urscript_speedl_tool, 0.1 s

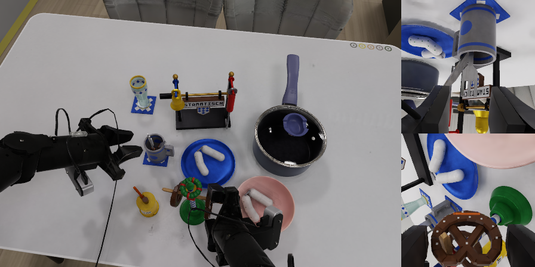R 25 597 170, -31 63 71, -9 72 -69, 63. L -149 568 298, 62 64 45, -60 2 80, 30. Camera 698, 0 87 50, 100 0 0

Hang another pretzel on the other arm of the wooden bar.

speedl(in_tool([-0.006, 0.000, 0.002, 0.00, 0.00, 0.00]), a=5) # right
rq_move(21) # right
speedl(in_tool([0.000, 0.000, 0.000, 0.00, 0.00, 0.00]), a=5) # left
rq_move(160) # left
